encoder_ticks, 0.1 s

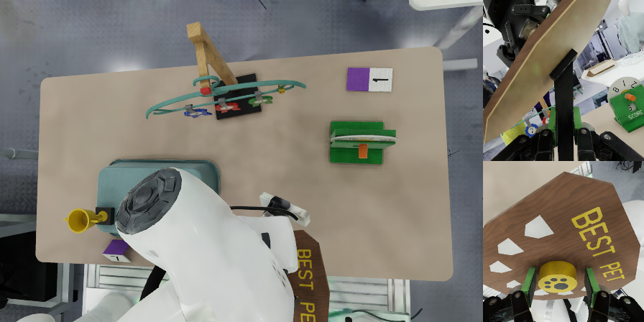R joints 54 -6 -17 -96 6 58 71, 281 -163 328, -48 -25 -84, -36 -82 45, 63. L joints -78 10 -13 -131 108 83 -113, 256 -141 252, 96 -17 23, -6 -91 -40, 21. Camera 467 -210 860, 5 19 -98, 1 -98 -19
2664,1984,1859,954,2111,2713,2852,63,1158,2157,1902,562,3272,2992,759,21

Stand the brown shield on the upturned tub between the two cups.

2663,2022,1858,1039,2127,2665,2856,62,1157,2159,1901,562,3272,2995,759,0
